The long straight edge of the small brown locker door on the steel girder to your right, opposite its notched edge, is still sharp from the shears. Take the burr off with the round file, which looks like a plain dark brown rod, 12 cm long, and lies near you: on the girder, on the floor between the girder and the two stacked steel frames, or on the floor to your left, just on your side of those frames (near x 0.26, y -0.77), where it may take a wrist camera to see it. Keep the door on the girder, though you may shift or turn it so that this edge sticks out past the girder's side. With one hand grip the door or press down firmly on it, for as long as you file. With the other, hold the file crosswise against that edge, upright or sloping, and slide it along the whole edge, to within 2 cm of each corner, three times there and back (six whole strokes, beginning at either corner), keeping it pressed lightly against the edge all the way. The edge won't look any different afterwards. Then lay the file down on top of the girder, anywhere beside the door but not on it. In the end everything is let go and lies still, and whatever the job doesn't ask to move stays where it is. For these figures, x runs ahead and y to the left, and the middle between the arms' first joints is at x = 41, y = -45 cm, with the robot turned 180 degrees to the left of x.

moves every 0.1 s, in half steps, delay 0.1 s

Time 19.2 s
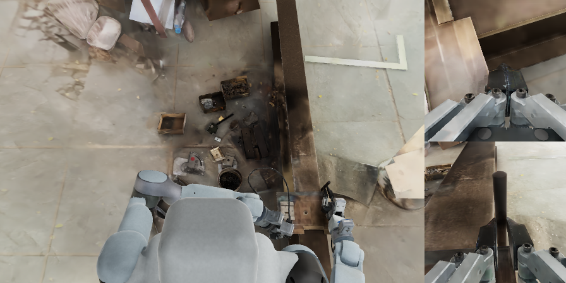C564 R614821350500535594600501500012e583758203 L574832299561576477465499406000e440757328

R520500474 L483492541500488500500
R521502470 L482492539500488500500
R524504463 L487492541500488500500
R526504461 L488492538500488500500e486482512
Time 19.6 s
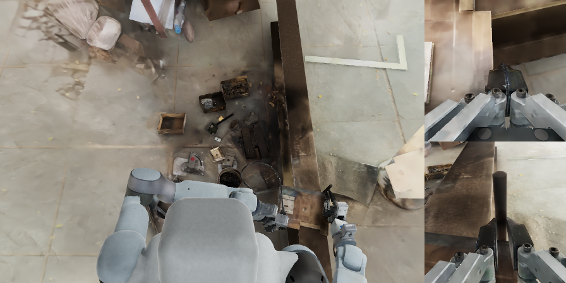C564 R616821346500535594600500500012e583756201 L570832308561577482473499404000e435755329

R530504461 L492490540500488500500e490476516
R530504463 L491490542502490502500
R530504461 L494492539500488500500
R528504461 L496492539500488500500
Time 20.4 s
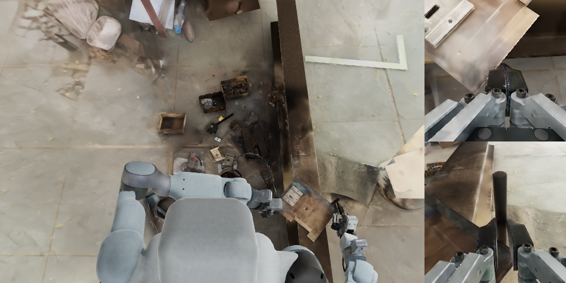C564 R622821333500535594600500500012e582750196 L565832325560579494491499400000e432749333

R517504457 L517488540500488500500
R513504457 L519490539500488500500e519478517
R509502456 L524490536500488498500e526472520
R509502456 L521490543502490500500
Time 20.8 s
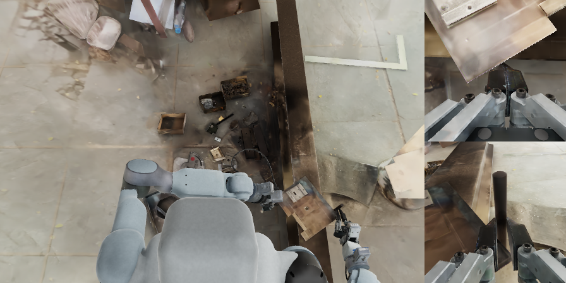C564 R623821326500535594600500500012e580747192 L567832333560580499501498400000e434748334

R505502457 L525492540502488500500
R503502459 L529490538502488500500
R499502460 L534490533500488500500e539478514
R497500460 L536492533498488500500e543472517
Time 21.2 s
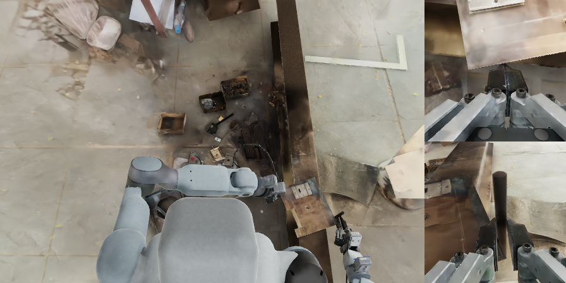C564 R622821319500535594600500500012e577744189 L570832342558581505510499400000e439746335

R496500464 L535490537502492500500
R497500468 L532494531502492500500
R498498474 L528492522502492500500
R498498478 L526490510500494498500e518520487
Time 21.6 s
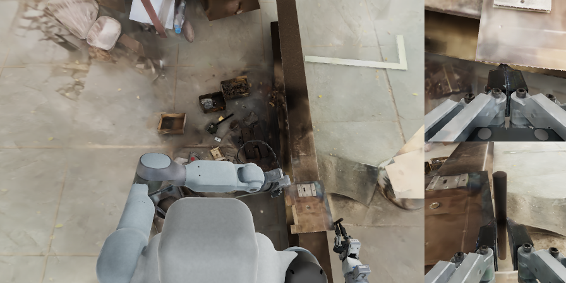C564 R620822312500535594600501500012e574741186 L575832351556582511518501402000e445744336

R500498486 L520492501e507532481
R502498489 L518494497
R505498493e510486496 L517492493
R505500495e512488498 L515492491e505514491
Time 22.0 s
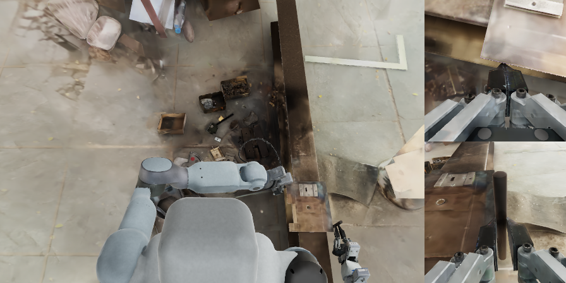C564 R619821310500535594600501499012e573740185 L576832352555583512519501402000e446747334

R506500497 L512492488
R506500497 L512492488
R508498499 L512490490
R506498499 L511490490
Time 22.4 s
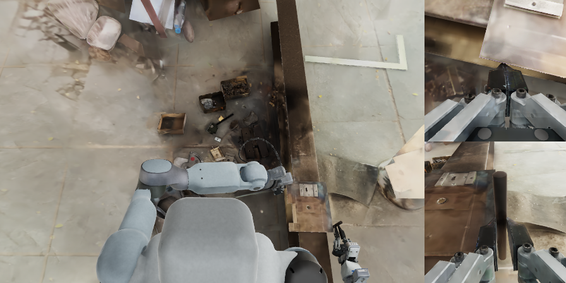C564 R619822310500535594600501499012e574739185 L576832352555582511519501402000e446749333

R504500499 L509492492
L507496495
L504498497
hold
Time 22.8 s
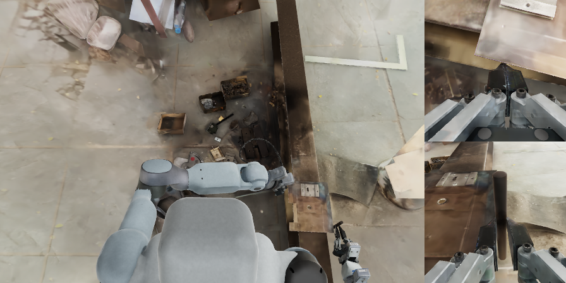C564 R620821310501535594600500499012e574739185 L578831351556582511519500402000e447749333

hold
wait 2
R505500507499504496490 L488488502500498500540
R511498514498506490490 L478476502500498500540
R508494535499504484490 L480460501500502490540e459464523
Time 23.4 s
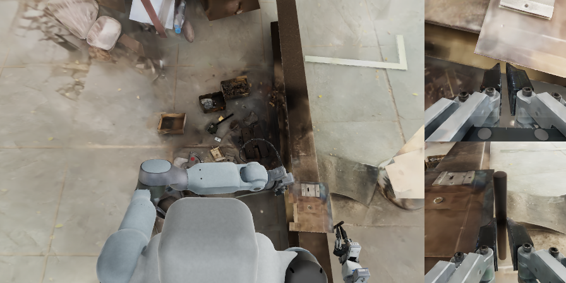C564 R621822310504536593600498497012e574739185 L577830351557582511519500402016e445748334

R508492549501504480490 L490448504505506479540e450456527
R499492565500500478490 L517472481507510470540
R492492574498496476490e522522523 L546498446506512464540
R490488583498494474490e529524526 L558518421502512461537
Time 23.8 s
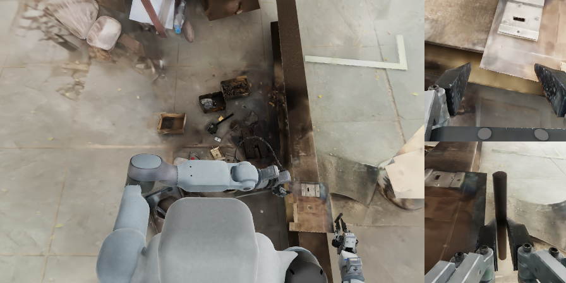C564 R623822321512537592598480496012e575744188 L581821347574566511514500401078e438746335

R490488583498492474490 L557522426502512461524
R489490581498494474490 L556522434504510461512
R491490581498494474490 L559520431504510461500e524576437
R489490581498494476490 L529528455499506482500e514556451
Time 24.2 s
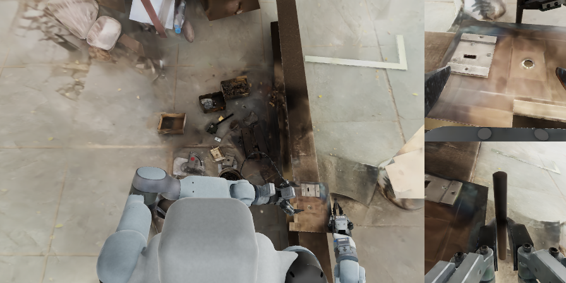C564 R622821334515538591593464500012e579749193 L593822335590544506506501400101e439755329

R491488581498494474490 L500530488496500503500
R492490572498494478490 L491516510499498508500
R490490564499496482490 L493516505501498508500
R495494545500498486490 L492514503501500506500
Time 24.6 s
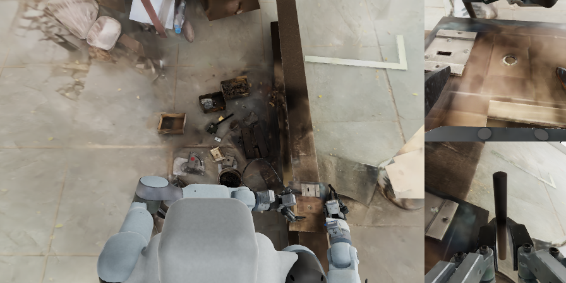C564 R621820348518538591586448505012e583754200 L594827331590543504505500400101e441761323

R493494534500498490490 L492514501501500506500e496510490
R493500517 L492516501499500506500e496512488
R489504508 L490518502497500507500
R488508504 L486524502499500508500
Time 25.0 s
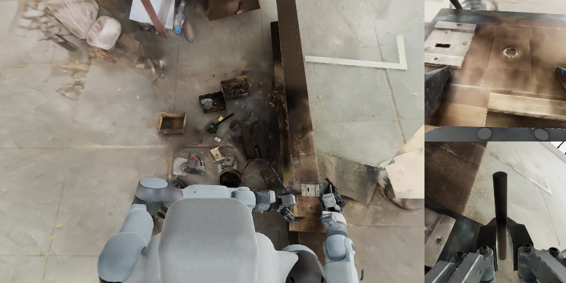C564 R619820353519537591582443506012e584757204 L593828331589545504505500400101e441762322

R490508502 L482530503500498512500
R492506501 L480536503500498514500
R492506501 L476542504498500514500e494510489
R492504503 L472548503498500514500e494514487
